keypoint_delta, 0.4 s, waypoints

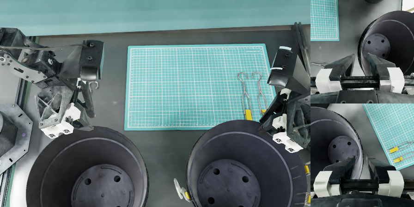R 219 563 232, -46 89 5, 42 16 89, 25. L -147 528 233, 39 90 -19, 3 -21 -98, 28. Camera 767, -2 89 45, 100 2 0

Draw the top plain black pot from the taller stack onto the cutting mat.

R488476502499499498503500506 L500500500501499496500500505
